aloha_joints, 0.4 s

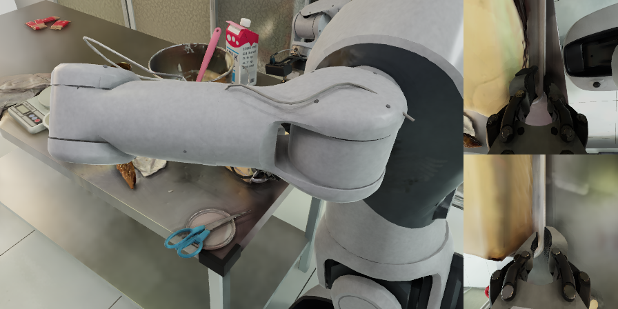R joints 6 -11 -24 -100 -20 -54 31, 319 -279 33, -7 60 -80, 95 -20 -23, 9. L joints -10 -61 35 -129 33 8 -34, 215 -17 34, 7 -50 -86, -96 19 -19, 8. Camera -102 600 677, 43 -62 -65, -82 -57 0
[-0.166, -1.060, 0.615, -2.254, 0.571, 0.147, -0.596, 0.07, 0.108, -0.193, -0.420, -1.746, -0.341, -0.946, 0.540, 0.08]

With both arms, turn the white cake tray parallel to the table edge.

[-0.131, -1.053, 0.610, -2.310, 0.569, 0.290, -0.648, 0.00, 0.214, -0.343, -0.538, -1.650, -0.368, -0.999, 0.458, 0.00]
